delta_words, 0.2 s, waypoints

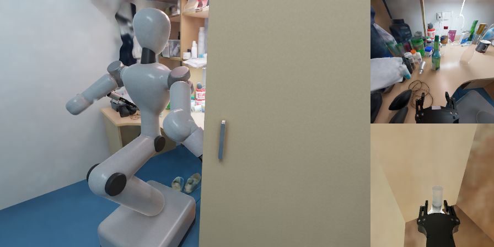R 450 513 618, 96 8 27, 27 -1 -96, 53. L -431 456 1481, 68 58 45, 55 1 -84, 69. Camera 769, 0 39 92, 100 0 0

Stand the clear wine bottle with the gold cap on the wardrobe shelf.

R left 32 down 6 near 13 cw 3 tipright 1 open 16
